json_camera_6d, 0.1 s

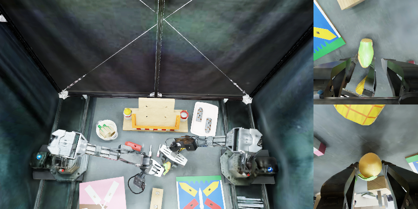R 57 342 1187, -25 70 67, 84 50 -21, 36. L 13 335 1122, 38 45 81, -79 -29 53, 51. Camera 1244, 3 -43 -90
{"right": {"position": [0.057, 0.342, 1.187], "rotation": [0.488, -0.507, 0.711, 0.836, 0.505, -0.214], "gripper": 0.036}, "left": {"position": [0.013, 0.335, 1.122], "rotation": [-0.474, 0.846, -0.242, -0.793, -0.292, 0.535], "gripper": 0.051}}

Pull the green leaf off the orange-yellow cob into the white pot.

{"right": {"position": [0.060, 0.343, 1.192], "rotation": [0.491, -0.507, 0.708, 0.837, 0.500, -0.222], "gripper": 0.000}, "left": {"position": [0.013, 0.334, 1.120], "rotation": [-0.472, 0.847, -0.243, -0.794, -0.288, 0.536], "gripper": 0.052}}
